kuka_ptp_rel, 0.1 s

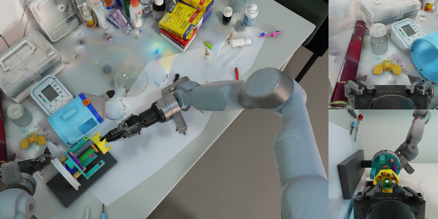R joints -3 57 -93 55 -43 33 66, 503 -31 120, 13 99 0, 3 -1 100, 22. L joints 18 -41 49 -83 -78 22 -15, 638 172 43, 65 -29 -70, -41 -91 1, 100. Camera 126 24 1280, 28 -21 -94, -59 -81 0

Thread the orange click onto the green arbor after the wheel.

R: PTP_REL {A1 0.04, A2 0.11, A3 -0.21, A4 -0.08, A5 0.15, A6 -0.04, A7 0.12}
R: GRIP(0.0)
L: GRIP(100.9)
